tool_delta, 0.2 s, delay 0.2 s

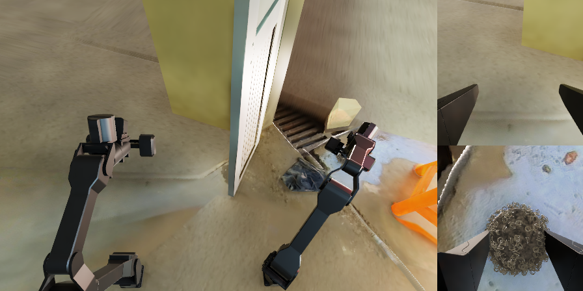R 564 881 545, 30 89 36, 77 0 -63, 52. L -269 611 438, 0 63 78, 100 1 0, 86. Camera 908, 1 83 56, 100 -1 0

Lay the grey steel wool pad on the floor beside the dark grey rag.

R516501475500501500482 L500500500
